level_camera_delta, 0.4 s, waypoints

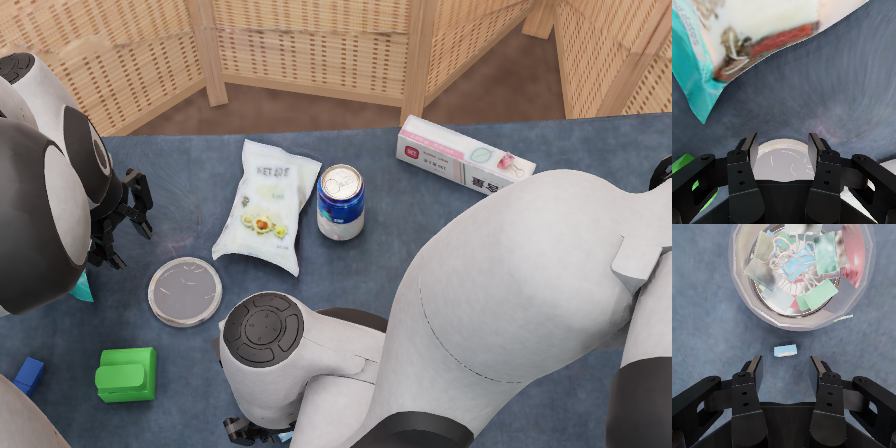R -60 959 232, 0 100 0, 90 0 43, 42. L -279 954 472, 18 98 -11, 56 -1 83, 46. Camera 1017, 0 88 47, 100 0 0

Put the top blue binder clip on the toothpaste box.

R498532503500493500501 L500500500500500500500
